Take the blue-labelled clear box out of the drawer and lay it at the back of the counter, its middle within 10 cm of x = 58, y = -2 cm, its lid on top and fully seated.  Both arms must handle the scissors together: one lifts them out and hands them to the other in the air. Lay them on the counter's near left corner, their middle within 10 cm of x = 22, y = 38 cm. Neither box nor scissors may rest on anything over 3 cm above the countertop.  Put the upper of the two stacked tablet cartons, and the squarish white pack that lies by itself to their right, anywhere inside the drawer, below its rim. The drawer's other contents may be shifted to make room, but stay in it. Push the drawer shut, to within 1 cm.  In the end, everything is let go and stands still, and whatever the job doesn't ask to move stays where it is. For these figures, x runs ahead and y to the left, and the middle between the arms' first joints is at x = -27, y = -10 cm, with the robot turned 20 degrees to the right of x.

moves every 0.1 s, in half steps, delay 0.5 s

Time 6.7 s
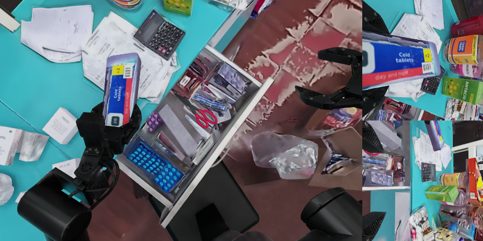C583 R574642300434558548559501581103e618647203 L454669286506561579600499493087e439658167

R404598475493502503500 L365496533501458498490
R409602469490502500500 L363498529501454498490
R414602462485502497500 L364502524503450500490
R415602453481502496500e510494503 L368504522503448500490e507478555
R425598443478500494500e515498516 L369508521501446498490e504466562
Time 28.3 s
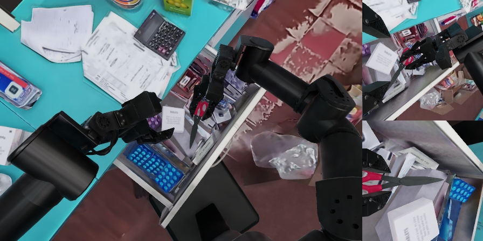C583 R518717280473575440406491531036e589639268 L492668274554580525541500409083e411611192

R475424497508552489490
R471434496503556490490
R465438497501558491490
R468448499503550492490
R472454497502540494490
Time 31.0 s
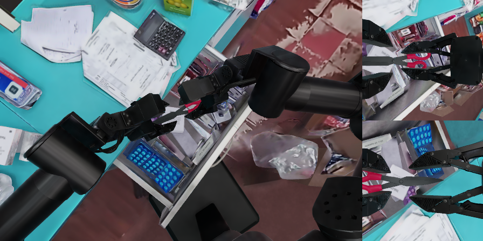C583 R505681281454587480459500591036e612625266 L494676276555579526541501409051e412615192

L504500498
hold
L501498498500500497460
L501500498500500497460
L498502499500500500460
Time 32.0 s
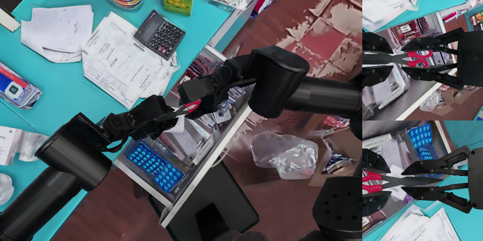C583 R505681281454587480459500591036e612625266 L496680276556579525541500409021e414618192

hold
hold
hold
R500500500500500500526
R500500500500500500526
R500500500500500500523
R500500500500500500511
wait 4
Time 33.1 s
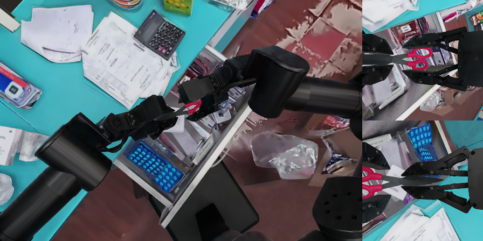C583 R505681281454587480459500591053e612625266 L496680276556579525541500409019e414618192

R506484502
R511470505
R526446504500502500500 L488494493501496498490
R538430505499506502500 L474488488502494497490
R554458494500516507500 L446476476504488495490
R556492481501522508500 L459482482502490497490
R586516456497534510500e587532360 L448478477504488495490
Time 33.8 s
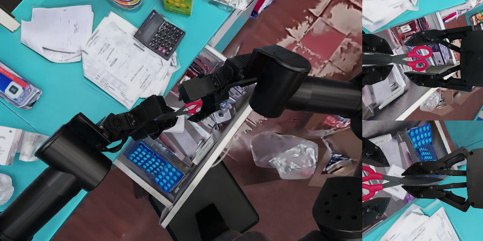C583 R506679281454587480459500591060e613624265 L496680276556579525541500409019e413618192

R608526440495548516500e585582265 L425464460504484491490
R639538431495564524500e579580164 L389454452507476490490
R673548425495578524500e554528079 L378452446507472490490e467486355
R702556422496588522500e503458033 L382454441507472490490e479480351
R719568417494592518500e446384043 L386462432505474489490
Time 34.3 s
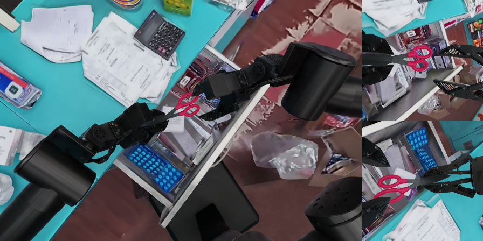C583 R515669281447584487470496595060e624616255 L488676272557576530546501411019e408617181

R722578412494594515500e395336110 L385468426503474492490
R672610423493582510500e389366244 L384474421504472495490
R610634437494566505500e410432368 L387476418504474495490
R531622454493540507500 L388486409500474497490
R492598477495524506500 L389490407498474499490
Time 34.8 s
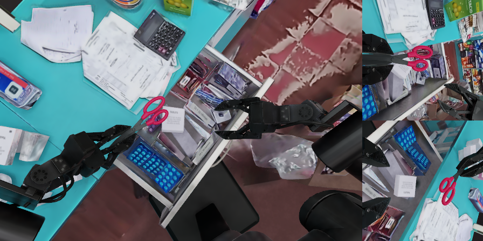C583 R531673270427568508506495600060e632628205 L464663260557568546562501422019e401612152

R483566493498516506500e507522515 L397498400498476499490
R486544495499510504500e525508523 L398502396498476499490e560390435
R490522493 L397506393497476500490e558398451
R496510492 L401514388493476500490
Re536484529 L404510391496476499490
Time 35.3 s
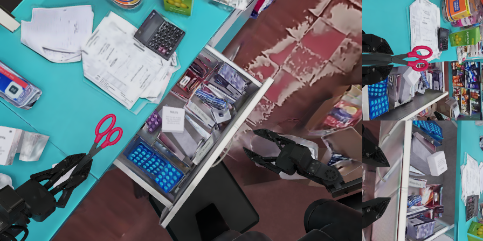C583 R558698258436563544556498583060e615611158 L438655241550562561577501436019e406592120

Re547478537 L402504394497476500490
R497504490 L400502395497476500490
R499504492 L402500397499476502490
Re539480535 L400508400499472502490
Re547476547 L399516401497470500490
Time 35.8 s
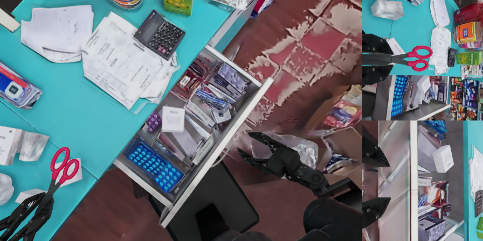C583 R557705258438562549561499579060e617614161 L415654217539561569587500451019e419571105

R497502493 L399528407496468499490
L399536411494466501490
Re526486529 L402548421494462501490
Re530484534 L401556428494460501490
L407568435493460500490e475526511
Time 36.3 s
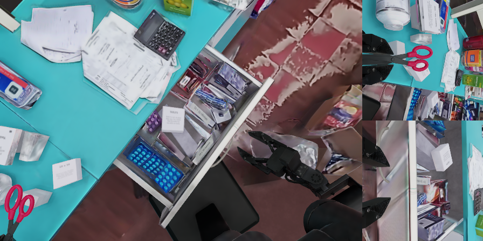C583 R556705258438562549561499579060e624611166 L391655192524562575595500470019e427565100

L409574439493460500490e469530515
L438580453491472499490
L459580468490480497490
Re514492518 L481562486492490497490
Re514492518 L495544496
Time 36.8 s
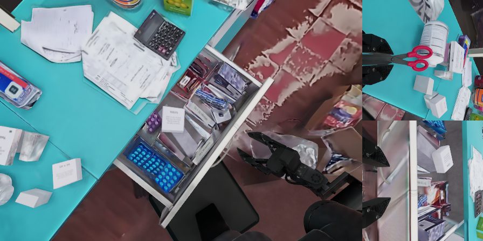C583 R556706257438562548561500580060e629608171 L366666172498565576600500502019e426569099

L498522499
L500508497
L497500498
hold
hold
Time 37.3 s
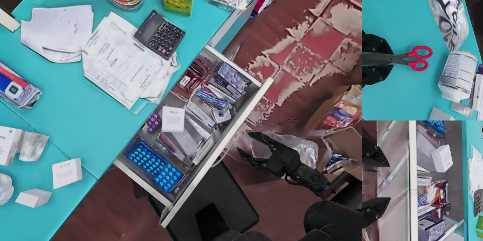C583 R556705257438562548561500579060e630607173 L354683163485570570598500521019e420577102

hold
hold
hold
hold
hold
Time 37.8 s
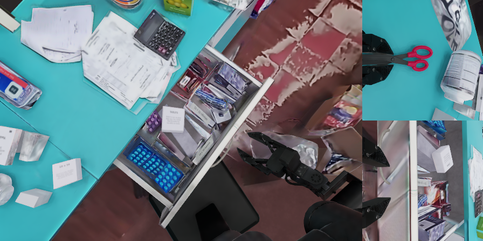C583 R556706257438562548561500579060e631607174 L354685163485570570598499521019e419578103

R500500500500500500460 L500500500500500500540
R500500500500500500460 L500498500500500500540
R500500500500500500460 L500494500500500500540
R500500500500500500466 L500490500500502500540
R500500500500500500478 L503468500500504500540
R500500500500500500489 L504448498500506500538
L506414499500508503524
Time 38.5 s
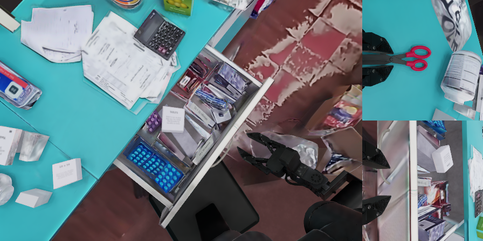C583 R556706257438562548561500579044e631607174 L354685163485570570598500521032e419578102

L509392501500510503512
L530388524499510502500
L549398545499510502500
L576440575497508500500
L589476589
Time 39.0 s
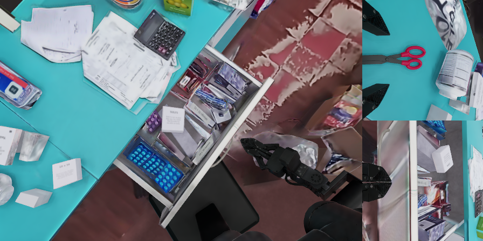C583 R556706257438562548561500579000e631607174 L354677163487570570598499518096e422573101

L606500602495502496500
L605506601
L606510602497502498500
L605512601495502496500
L608510603495504496500
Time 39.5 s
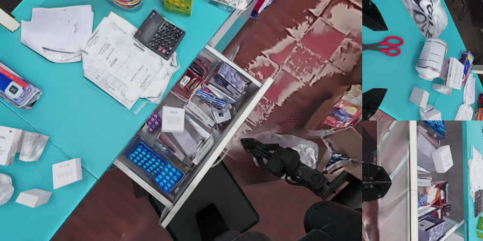C583 R556706257438562548561500579000e631607174 L365656174490571570599501512103e432558100

L608510606497504498500
L610512604497504498500
L610512604495504496500
L601512593497506498500
L590508583500506497500
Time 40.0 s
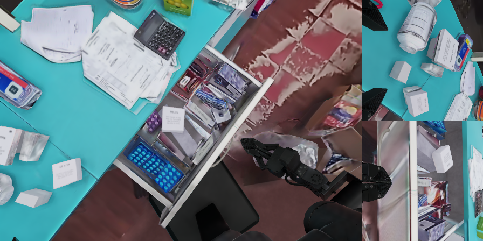C583 R556706257438562548561500579000e631607174 L388657199490574567599501514103e432553104

L566508558
L549504541
L526504519
L515502506
L506502499
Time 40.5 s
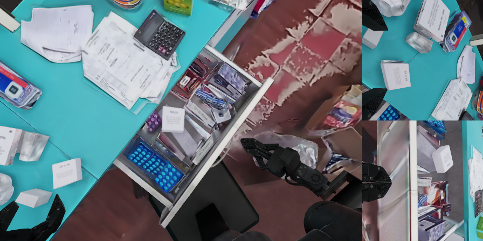C583 R556706257438562548561500579000e631607174 L410660223489576564599502514103e419561111

L504502498
L504502498
L504502498
hold
hold
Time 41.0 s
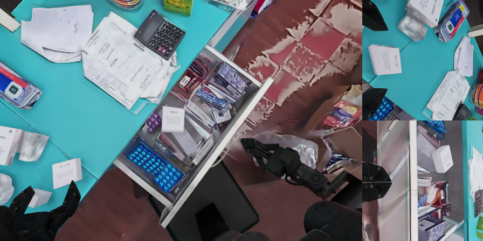C583 R556706257438562548561500579000e631607174 L418661230491576564599501513103e412570115

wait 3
L499512504498500499485
L499524509498498499485
L498542516498498499487
L501552518498498499494
L501554518
L501552518
L499542514
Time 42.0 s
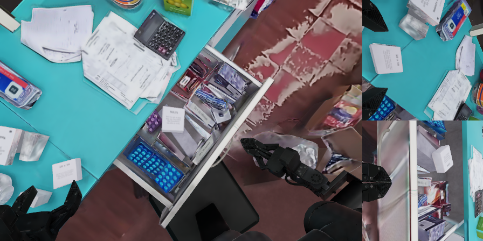C583 R556706257438562548561500579000e631607174 L418662230492577564599500513098e411572115

L502534511
L499518504
L499506502
hold
hold
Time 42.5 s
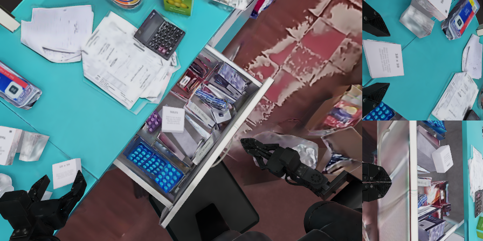C583 R556706257438562548561500579000e631607174 L418674234491577563599500514088e406585119

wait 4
L499500502502500501460
L500500500502500501460
L501502498500500500460
L502504497498500499460
L502502497498500499460
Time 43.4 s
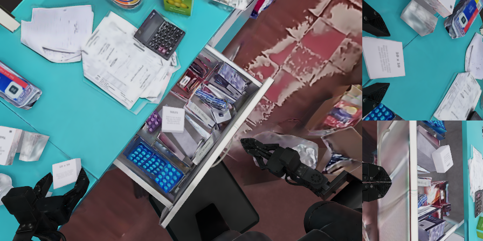C583 R556706257438562548561500579000e631607174 L418677235491577563599500514088e405590120

L501502498500500500460
L504486501
L507472500503500500490
L529452511509508501490
L549442518509512504490
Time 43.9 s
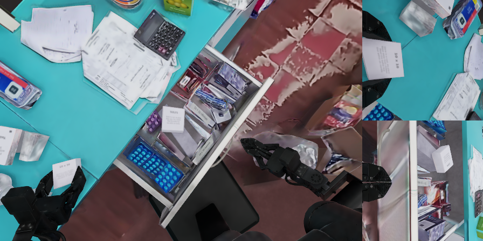C583 R556706257438562548561500579000e631607174 L418677235491577563599500514069e405590120

L588462525508524503490
L614482534509532501490
L632496536508534499490
L632496539508534496490
L635494542508534496490
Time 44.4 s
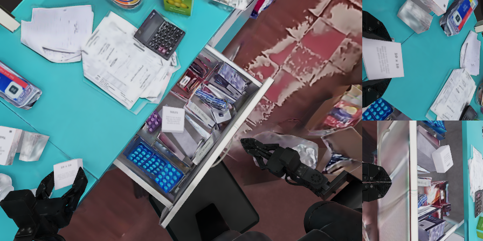C583 R556706257438562548561500579000e631607174 L422672235493576565599500512069e406589120

L633496542508534499490e522648585
L637498543507536497490e531638600
L637498543506534495490
L634502540505532496490
L632506539504532498490
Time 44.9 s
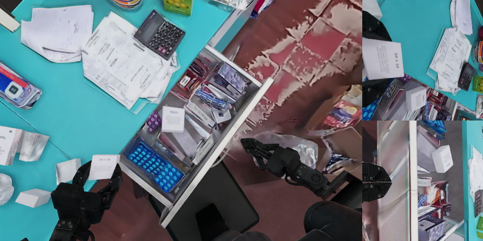C583 R556706257438562548561500579000e631607174 L450671241510574566599501484069e405609128

L632512536503534500490
L630514535502534501490
L606546528499528502490
L582578523496520502490
L541606508492510504490
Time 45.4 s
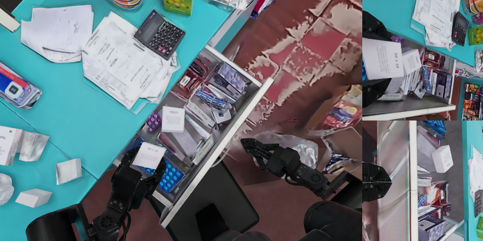C583 R556706257438562548561500579000e631607174 L483674248530573562590500456069e412637151

L517612500492504504490
L498600496495500504490
L497584493
L498558496
L498542496e511512488
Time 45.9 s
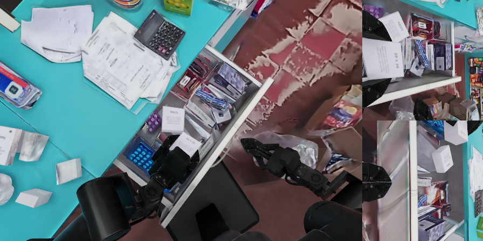C583 R556706257438562548561500579000e631607174 L508688255542574552577501436069e423647170

L499520502e510510493
L500506500
hold
hold
hold
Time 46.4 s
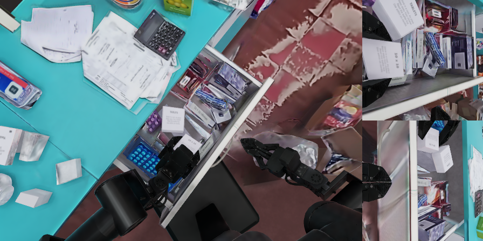C583 R556706257438562548561500579000e631607174 L509708254541577550576501435069e425649168

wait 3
L497502500499500502514
L497502500499500502513
L499502502499500502511
L502496504500500500505
L502496504
L499496504
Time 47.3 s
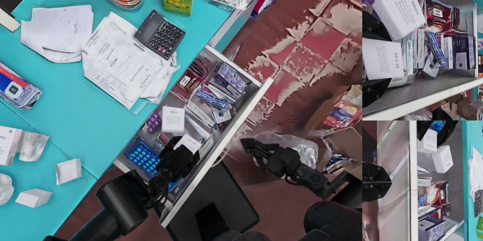C583 R556706257438562548561500579000e631607174 L509709255541576550576501436069e426650167

hold
hold
L498484499
L495468496
L488438499
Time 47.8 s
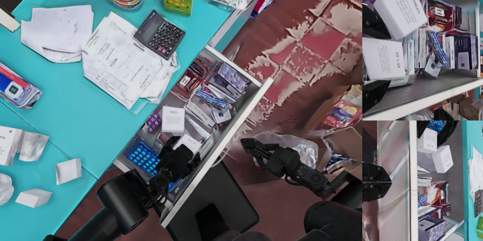C583 R556706257438562548561500579000e631607174 L509710254541577549576501435080e426650167

L480418498
L456402503508498496500
L437400501510498493500
R493500507 L422420498510498493500
R483500513 L424432499511500495500
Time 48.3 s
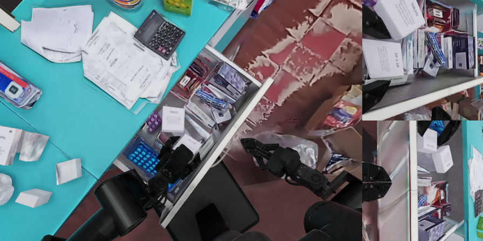C583 R556706257438562548561500579000e631607174 L508706253541578548576500435080e425649167

R477496518 L440458498507498497500e468468452
R474494518 L458470499e485482467
R483496513 L484488495
R491496506 L495498496
R496498502
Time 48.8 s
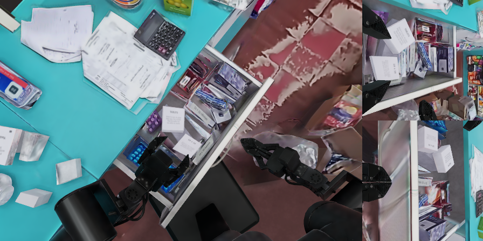C583 R556706258438563548561500579000e631607174 L497684252545572552576499435080e416641162

hold
hold
hold
hold
hold
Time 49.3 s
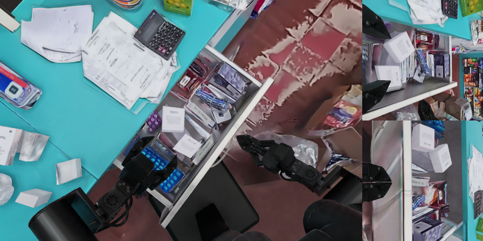C583 R553706260438562548561500579000e631610176 L490679252545570555577500436080e412637156

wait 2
R498500503
R493500507
R489498509
R489498509
R489498509
R489500509
R481496513
R474496518
R463494527
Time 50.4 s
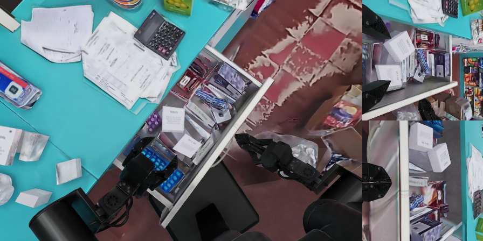C583 R551706261438562548561500579000e631612177 L490679252545571554577500436080e412637156

R455494534
R443490545
R435490549
R427486556e474576536
R422486560e466582540
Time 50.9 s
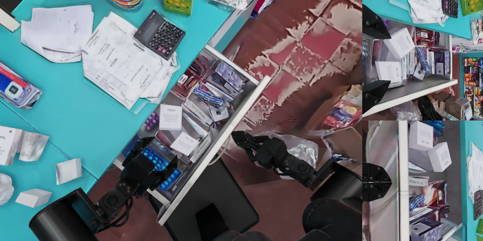C583 R548706264439563548561500579000e631616179 L490679252545571554577500436080e412637156

R420484563505500504500
R421484564505500504500
R423484562
R424488561
R426488560
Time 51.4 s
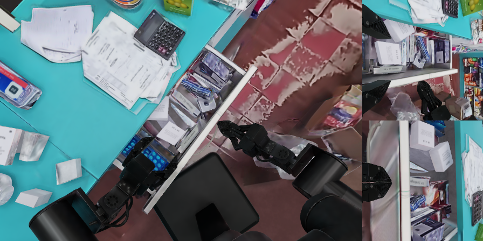C583 R535707274439564547561500579000e628630188 L490679252545571554577500436080e412637156

R429488557
R439488550
R447490543
R459494532
R468496526
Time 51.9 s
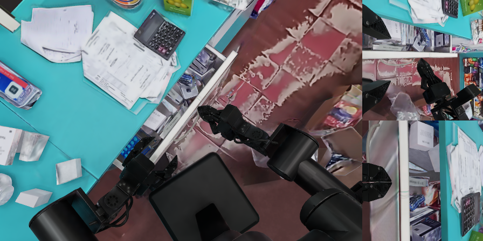C583 R517707287439563548561500579000e618647201 L490679252545571554577500436080e412637156

R479496519e473516510
R485498514e479512505
R489500512
R489500512
R494500508
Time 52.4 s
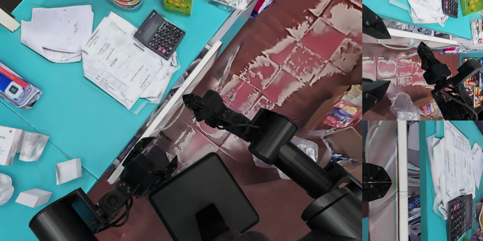C583 R505705297438562548561500579000e608656212 L490679252545571554577500436080e412637156

R499500504
R501496506
R501496506
R501496506
R499498504
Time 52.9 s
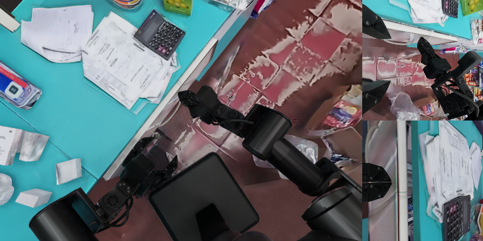C583 R502705299438562548561500579000e604658214 L490679252545571554577500436080e412637156

R499498504
R501496506
R511494498
R520492490
R539492477
R552492466501498498500
R546494467
R534500473
R518502486
R509502494
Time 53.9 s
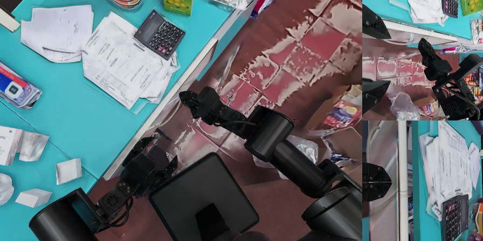C583 R504704298438561548561500579000e606657212 L490679252545571554577500436080e412637156

R504502498
hold
hold
R502502497
hold
